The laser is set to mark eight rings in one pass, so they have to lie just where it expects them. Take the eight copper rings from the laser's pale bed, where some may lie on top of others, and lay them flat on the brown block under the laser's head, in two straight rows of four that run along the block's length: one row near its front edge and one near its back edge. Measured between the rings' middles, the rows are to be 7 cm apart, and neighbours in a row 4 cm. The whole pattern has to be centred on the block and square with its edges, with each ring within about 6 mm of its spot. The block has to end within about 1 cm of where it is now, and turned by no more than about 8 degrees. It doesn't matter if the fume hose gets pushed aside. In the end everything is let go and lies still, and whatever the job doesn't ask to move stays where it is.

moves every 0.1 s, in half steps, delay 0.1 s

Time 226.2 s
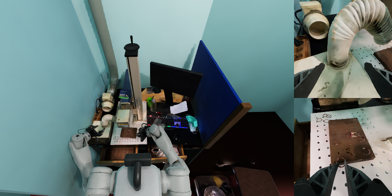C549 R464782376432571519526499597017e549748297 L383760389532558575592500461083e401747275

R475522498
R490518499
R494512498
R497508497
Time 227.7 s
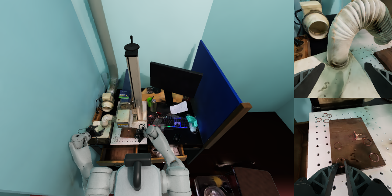C549 R459785376432571518526500597021e545749297 L383760389532558575592500461083e401747275

R507480498500500500515
R514464496
R550452489
R581450484
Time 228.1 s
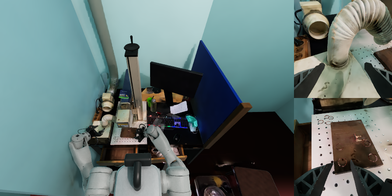C549 R461781375432571518525500597040e548749296 L383760389532558575592500461083e401747275

R592462481
R584470479
R571476481
R559480485
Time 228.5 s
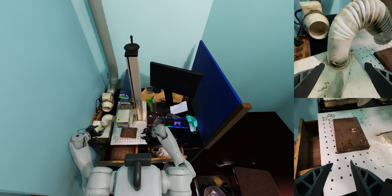C549 R478774371432571518526499597040e559747292 L383760389532558575592500461083e401747275

R542486488
R528492492
R512496495
R505498497e513494500
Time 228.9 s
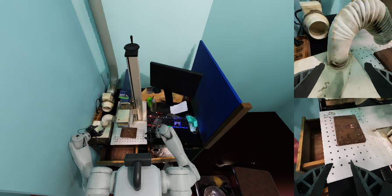C549 R485771370432571519526499597040e564745289 L383760389532558575592500461083e401747275

Re510494501
hold
hold
hold
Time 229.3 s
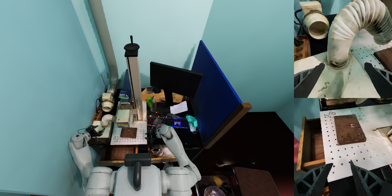C549 R486771369432571518526500597040e565744289 L383760389532558575592500461083e400747274

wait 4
Le478488483
Le456476467
L497506495e446466460
L499506496e443460461
L497506497e439454462
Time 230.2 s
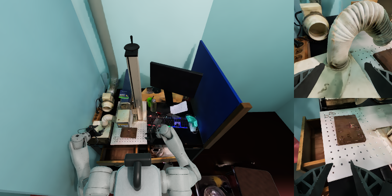C549 R486771369432571519526499597040e565744289 L384759389532557576592499461083e394743270

L497508497e434446462
L499508497e434438464
L501508498e433432468
L501506498e435426473
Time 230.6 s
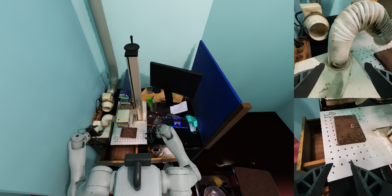C549 R486771369432571519526499597040e565744289 L383759389532557576592501461083e384735264

L501506498e436422477
L501506498e437416482
L501506498e453432489
L501506498
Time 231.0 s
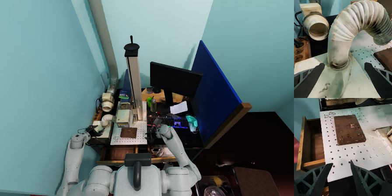C549 R486771369432571519526499597040e565744289 L383760389532558575592501460083e376726261

hold
L501498503
hold
hold
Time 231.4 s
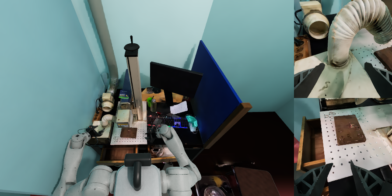C549 R486771369432571519526499597040e565744289 L383760388531558575592501461083e374722260

hold
L514500490498494499460
L524504478496490501460
L550508455494486498460
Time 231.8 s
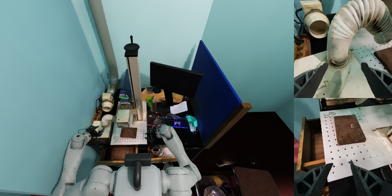C549 R486771369432571519526499597040e565744289 L385760387529559575593500464060e374722258

L566510439494482498479
L584516422492480498491
L590520415492480499500
L590528422492480499500e564524430
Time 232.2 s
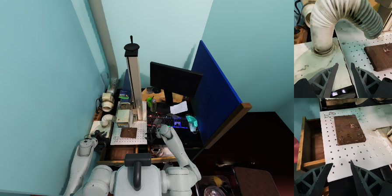C549 R486771369432571519526499597040e565744289 L397763375518563575597500477030e384729247

L588536427490480497500e561516440
L575548442489480496500
L563554459490480497500
L542552480492484498500e536520493
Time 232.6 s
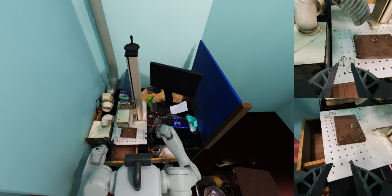C549 R486771369432571519526499597040e565744289 L412770363506568573600500492030e396734237

L532548493494486498500e519516506
L514538502496490501500
L511530506
L500516506e484496510
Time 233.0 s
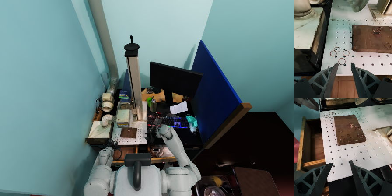C549 R486771369432571519526499597040e565744289 L417779361500571571600500500030e401737236

L499510502e476490509
L498506499
L499506497
L499504497
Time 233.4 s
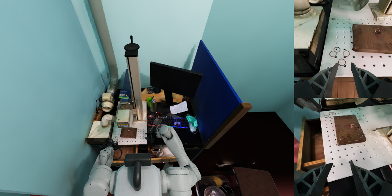C549 R486771369432571519526499597040e565744289 L417780362500570571600500500030e399737238

hold
hold
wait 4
L499512510
L498526520
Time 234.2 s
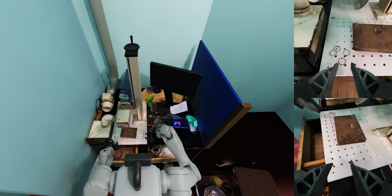C549 R486771369432571519526499597040e565744289 L417781362500571571600500501030e398737238

L500530525
L501528523e478502529
L501524517e474496523
L498522512
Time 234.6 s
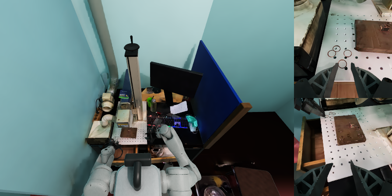C549 R486771369432571519526499597040e565744289 L417787366500571571600499501030e397738242

L502518507
L503512505
L503506503
L503506499e490496505
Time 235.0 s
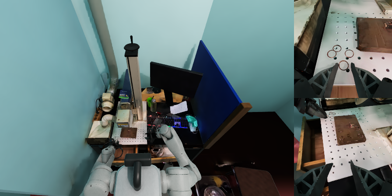C549 R486771369432571519526499597040e565744289 L416790367499570571600500501030e395738244

L503506497e491496503
L503506497
L503506497
L503506497
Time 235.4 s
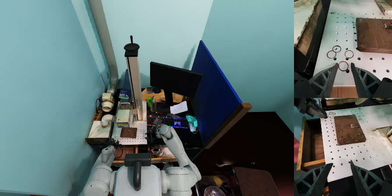C549 R486771369432571519526499597040e565744289 L416790368500570571600500501030e394737244

L501506496
L501506496
L501504496498502499483
L501504496498502499483
L503504497498502499490
L503504497
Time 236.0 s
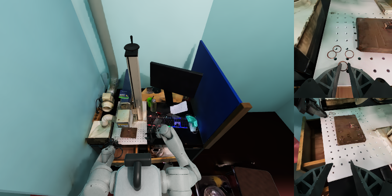C549 R486771369432571519526499597040e565744289 L416790368500570571600500500017e394737244

L503490497
L503476497
L500460500500500500506e484490505
L496450505e479488508
